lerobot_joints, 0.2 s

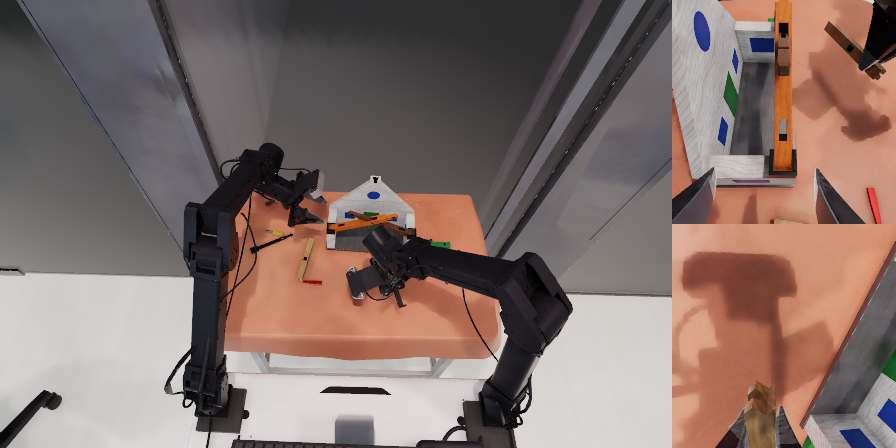R joints 44 100 61 -31 12 -68, 300 -74 79, 36 6 -93, 88 31 36, 14. L joints -9 129 111 -60 51 78, 444 95 146, -5 -79 -61, -100 6 1, 59. Camera -172 36 991, 57 2 -82, 3 -100 0
{"right_j1.pos": 44.4, "right_j2.pos": 99.6, "right_j3.pos": 61.5, "right_j4.pos": -30.6, "right_j5.pos": 12.5, "right_j6.pos": -68.1, "right_grip.pos": 17, "left_j1.pos": -8.9, "left_j2.pos": 129.0, "left_j3.pos": 111.3, "left_j4.pos": -60.4, "left_j5.pos": 51.4, "left_j6.pos": 78.0, "left_grip.pos": 72}

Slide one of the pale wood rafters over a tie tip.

{"right_j1.pos": 43.6, "right_j2.pos": 94.8, "right_j3.pos": 56.4, "right_j4.pos": -21.1, "right_j5.pos": 15.1, "right_j6.pos": -63.1, "right_grip.pos": 0, "left_j1.pos": -8.9, "left_j2.pos": 129.4, "left_j3.pos": 111.9, "left_j4.pos": -60.9, "left_j5.pos": 51.5, "left_j6.pos": 78.4, "left_grip.pos": 73}
